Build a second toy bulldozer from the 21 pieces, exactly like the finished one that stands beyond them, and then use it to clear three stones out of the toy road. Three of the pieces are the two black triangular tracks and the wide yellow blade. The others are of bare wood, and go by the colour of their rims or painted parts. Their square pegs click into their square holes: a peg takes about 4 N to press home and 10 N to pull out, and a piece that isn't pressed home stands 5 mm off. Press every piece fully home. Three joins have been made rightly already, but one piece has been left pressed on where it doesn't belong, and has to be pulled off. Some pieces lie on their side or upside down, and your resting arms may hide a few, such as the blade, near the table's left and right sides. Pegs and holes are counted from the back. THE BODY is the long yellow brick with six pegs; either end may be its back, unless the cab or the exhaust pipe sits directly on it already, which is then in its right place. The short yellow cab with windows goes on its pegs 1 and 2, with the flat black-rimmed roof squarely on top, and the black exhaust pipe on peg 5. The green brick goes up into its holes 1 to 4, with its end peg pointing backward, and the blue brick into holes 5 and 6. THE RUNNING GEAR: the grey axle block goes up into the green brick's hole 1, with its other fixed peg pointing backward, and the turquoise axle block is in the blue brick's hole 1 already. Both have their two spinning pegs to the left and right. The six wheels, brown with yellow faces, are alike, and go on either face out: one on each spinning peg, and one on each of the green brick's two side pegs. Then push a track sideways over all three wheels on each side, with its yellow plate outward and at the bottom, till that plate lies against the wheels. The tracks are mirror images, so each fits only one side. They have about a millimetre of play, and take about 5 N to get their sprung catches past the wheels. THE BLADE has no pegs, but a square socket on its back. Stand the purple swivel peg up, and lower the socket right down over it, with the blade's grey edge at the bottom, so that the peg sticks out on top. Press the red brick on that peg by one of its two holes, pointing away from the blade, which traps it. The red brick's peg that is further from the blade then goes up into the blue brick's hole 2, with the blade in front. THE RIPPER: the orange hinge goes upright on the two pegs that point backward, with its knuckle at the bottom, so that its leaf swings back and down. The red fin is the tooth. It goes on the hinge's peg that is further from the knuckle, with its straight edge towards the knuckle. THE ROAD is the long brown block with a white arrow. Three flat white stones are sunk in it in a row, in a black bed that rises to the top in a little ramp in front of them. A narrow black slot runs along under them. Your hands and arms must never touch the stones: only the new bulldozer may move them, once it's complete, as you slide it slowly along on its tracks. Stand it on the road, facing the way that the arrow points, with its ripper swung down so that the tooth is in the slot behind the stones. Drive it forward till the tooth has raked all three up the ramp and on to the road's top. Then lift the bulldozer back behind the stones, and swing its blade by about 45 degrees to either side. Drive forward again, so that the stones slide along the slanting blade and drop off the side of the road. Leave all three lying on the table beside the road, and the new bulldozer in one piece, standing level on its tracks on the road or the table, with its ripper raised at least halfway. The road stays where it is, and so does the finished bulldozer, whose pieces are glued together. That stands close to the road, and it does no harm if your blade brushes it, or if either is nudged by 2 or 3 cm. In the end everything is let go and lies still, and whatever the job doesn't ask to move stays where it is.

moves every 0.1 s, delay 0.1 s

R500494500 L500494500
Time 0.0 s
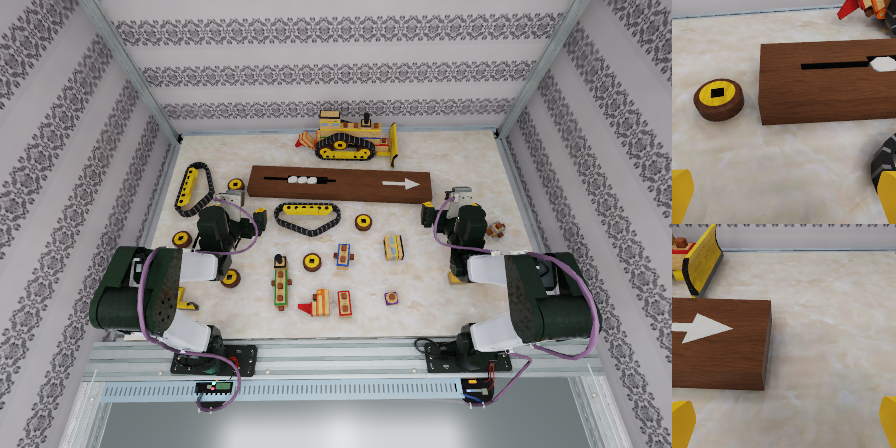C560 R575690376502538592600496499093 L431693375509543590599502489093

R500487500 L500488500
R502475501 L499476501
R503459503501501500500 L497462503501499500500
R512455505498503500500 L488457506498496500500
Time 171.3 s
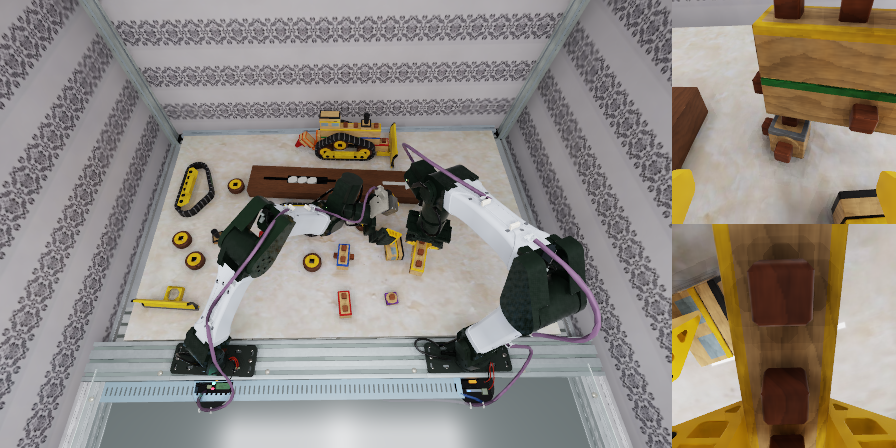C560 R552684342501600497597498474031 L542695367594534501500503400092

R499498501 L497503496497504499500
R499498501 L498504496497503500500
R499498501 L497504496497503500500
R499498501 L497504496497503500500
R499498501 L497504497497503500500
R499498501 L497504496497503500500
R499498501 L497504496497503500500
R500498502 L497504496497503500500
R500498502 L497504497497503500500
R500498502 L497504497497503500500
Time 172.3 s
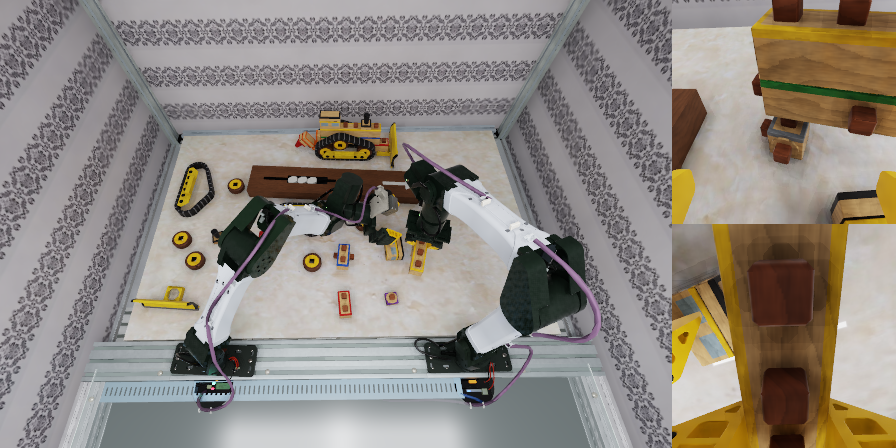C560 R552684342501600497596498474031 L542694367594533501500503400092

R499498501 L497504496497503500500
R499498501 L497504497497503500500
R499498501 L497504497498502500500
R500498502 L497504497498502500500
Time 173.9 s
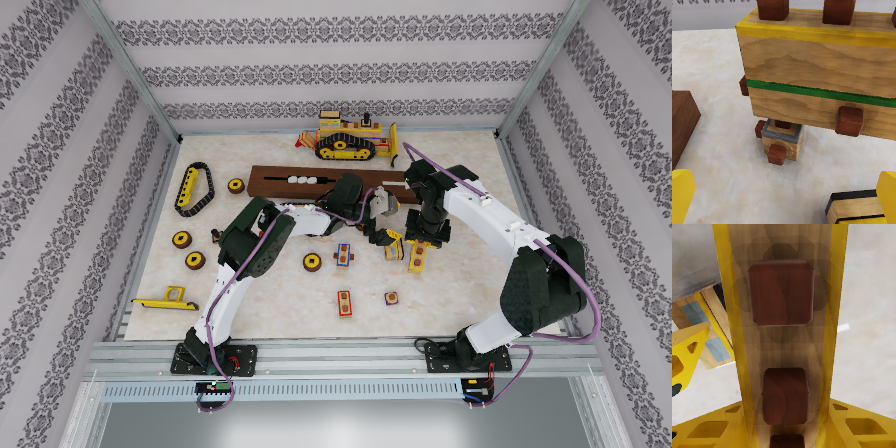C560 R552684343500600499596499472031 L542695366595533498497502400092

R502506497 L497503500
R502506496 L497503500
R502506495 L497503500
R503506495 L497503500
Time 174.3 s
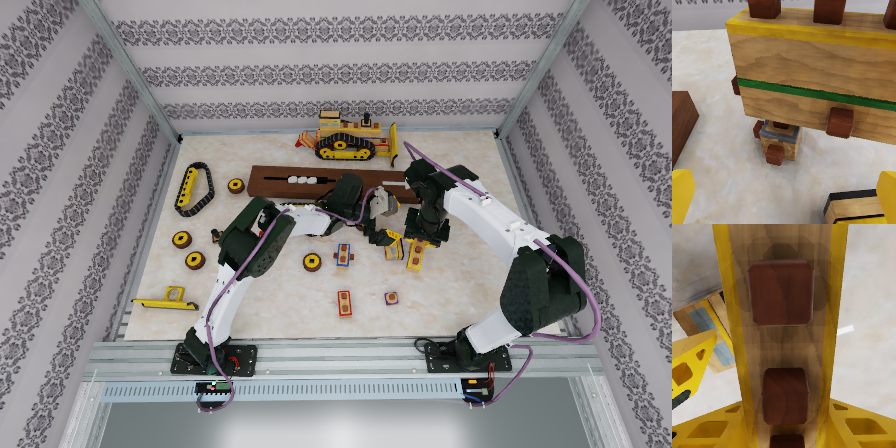C560 R551684344500600500596500471031 L543695366595533498497502400092

R503506494 L497503500
R503506494 L497503500
R503506494 L497503501
R503506494 L497503501
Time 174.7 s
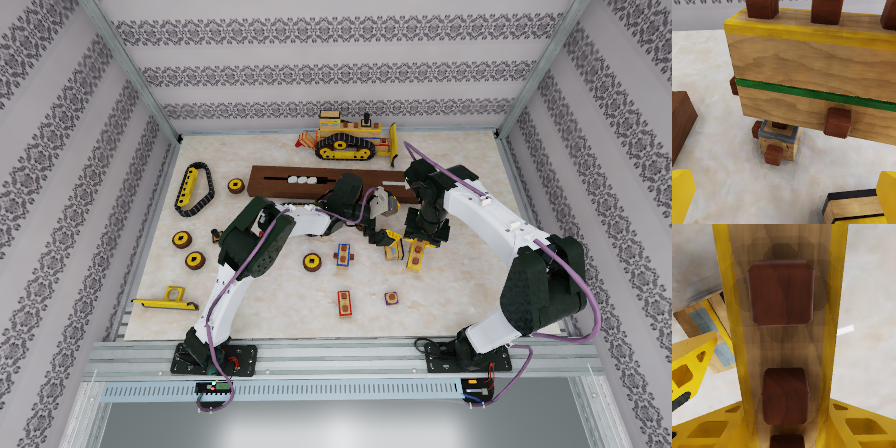C560 R551684344500600500596500471031 L542695366595533498497502400092

R503506494 L498503501
R502505495 L499502500
R501502498
hold
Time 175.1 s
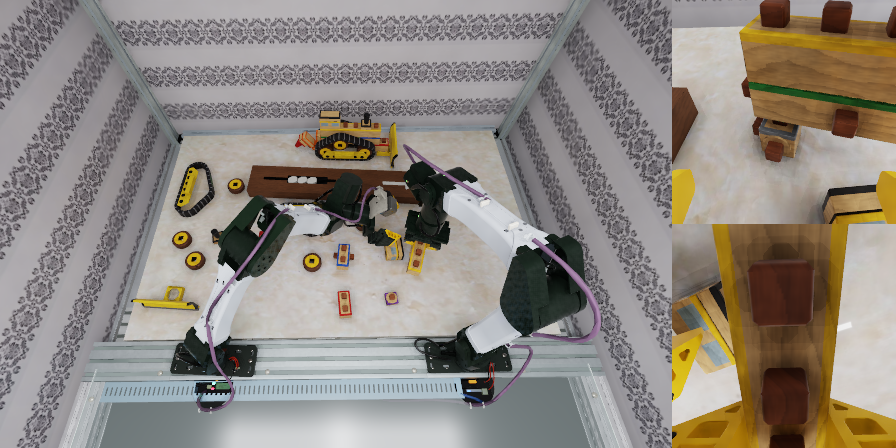C560 R552686342500600498596499471031 L542695366594533497497501400092

hold
hold
hold
hold
hold
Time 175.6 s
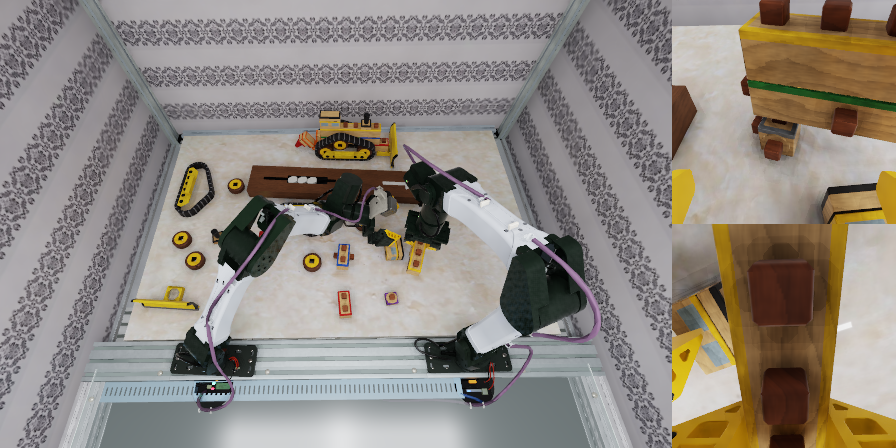C560 R552686343500600498596499471031 L542695366594533497497501400092

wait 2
R501501499
R502501498499501500490
R502501498
hold
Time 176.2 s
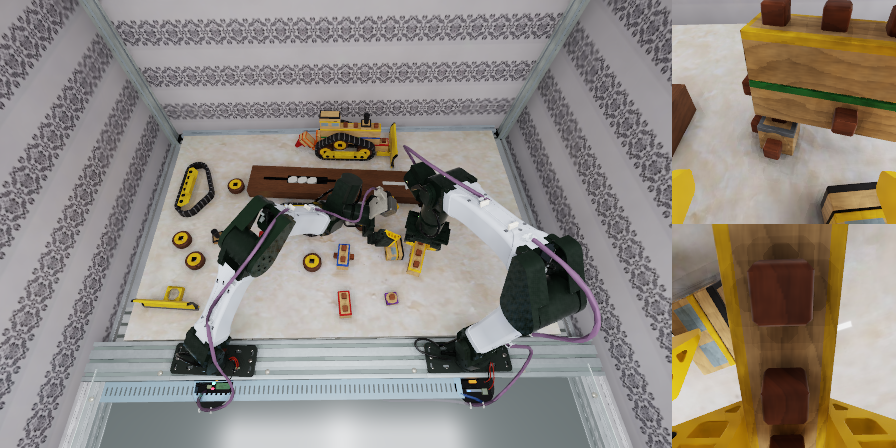C560 R552686342500600498595499470031 L542695366594534497497501400092

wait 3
R500501499
R500502499
R500503499
R500503500
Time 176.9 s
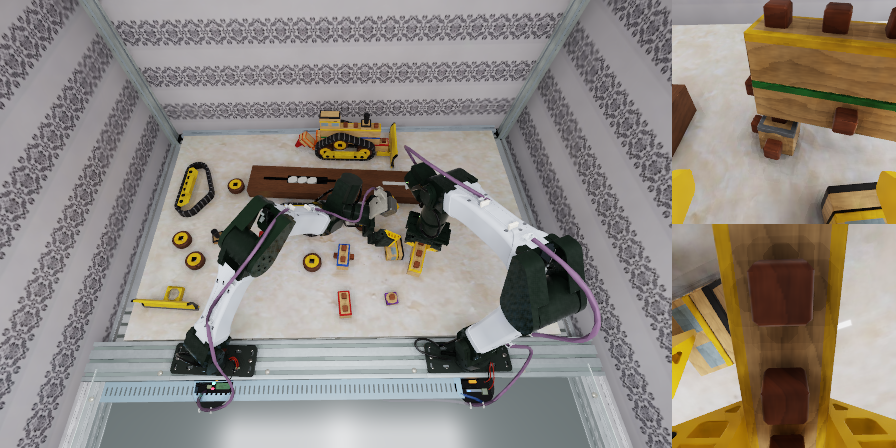C560 R552687342500600497595499470031 L542695366594534497497501400092

R499504500
R499505500
R499504500
R499504500
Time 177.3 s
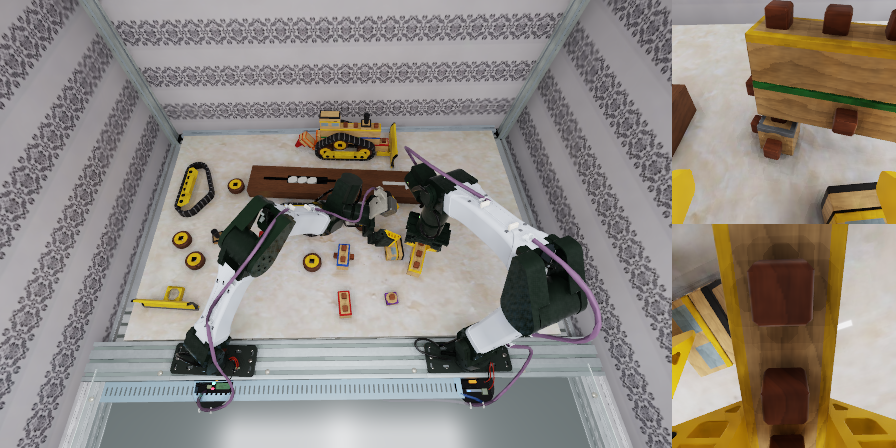C560 R552687342500600498595499469031 L542695366594534497497501400092

R499504500
R499504500
R499504500
R499504500
R499504500
R500504500
R500504499
R500504499
R500503499499499501490
R500503500
R499502500
R500502500
R500502500
R499502501
R499502501
R499502501
R499502501
R499502501
R499502501
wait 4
R499501501
R498501502499498500490
R497500503
R497500504
R497500504
R497500504
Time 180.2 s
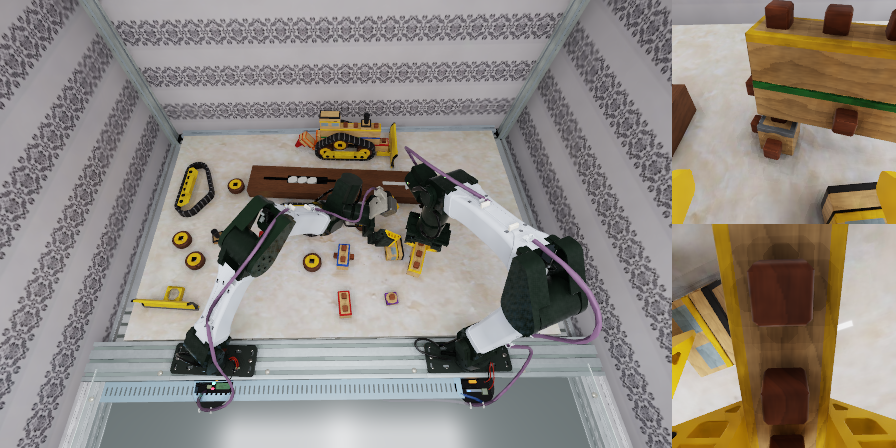C560 R552687342500600498595499469031 L542695366594534497497501400092

R497500503
R497500503
R497500504
R497500504
R497500504
R497500504
R497500504
R497500504
R496500505
R495499506500497501490
R494499507500497501490
R494499507500497501490
R495497506
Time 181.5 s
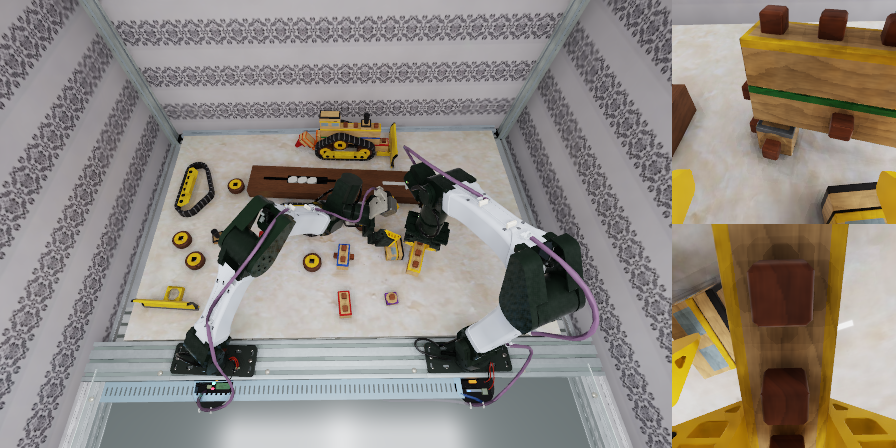C560 R552688343500600496595499470031 L542695366594534497497501400092

R496493505502498501490
R496493505
R496493505
R496493505
R496493505
R496493505
R497494504
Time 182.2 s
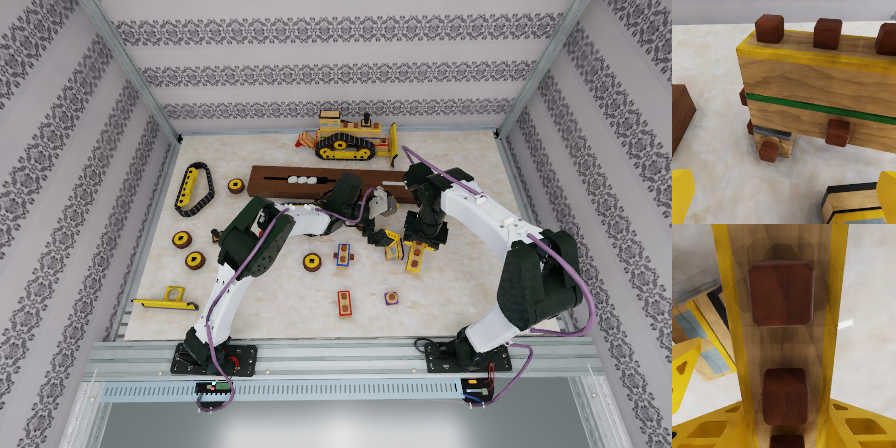C560 R551688343499600497596500470031 L542695366594534497497501400092

R500495502
R501496501
R501497500
R501497500
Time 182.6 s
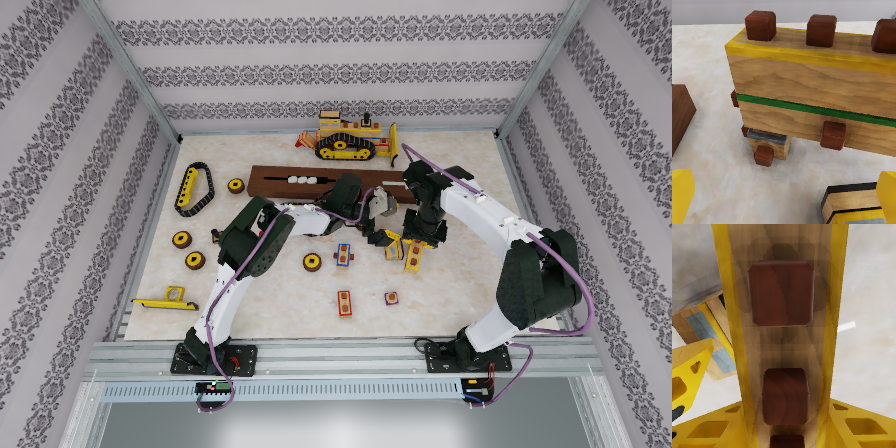C560 R550687344498600497596501472031 L542695366594534497497501400092

R501497500
R502497500
R502497499
R502498499
R502498499
R502497499
R502498499
R502497499
R502497499
R502497499
R502497499
R502498499
R502498499
R501498499
R501498499
R501498499500500498490
R502499499500500496490
R501499499500500495490
R502500497499500494490
R504501497499500494490
R506501497499501494490
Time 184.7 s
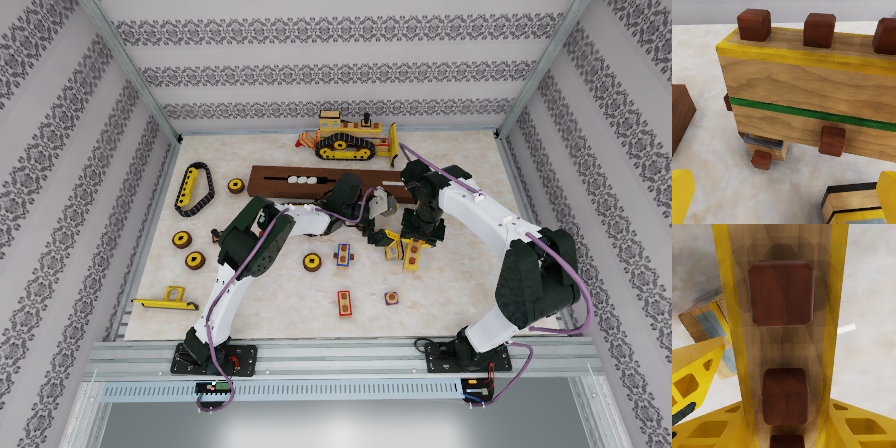C560 R549687345498600498596501473031 L542695366594534497497501400092

R507501497499502495490
R506500497499502495490
R506500497499502495490
R506500497499502495490
R506500497499502495490
R506501497499502495490
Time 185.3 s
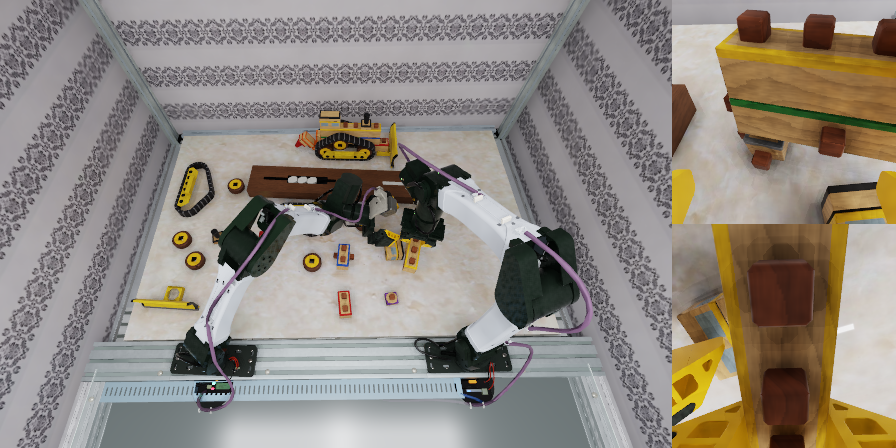C560 R550687345499600498596500473031 L542695366594534497497501400092

R505501497499502496490
R504500497499501497490
R504500497499501497490
R504500497499501497490
R504500497499501497490
R504500498500501497490
R504500498500501497490
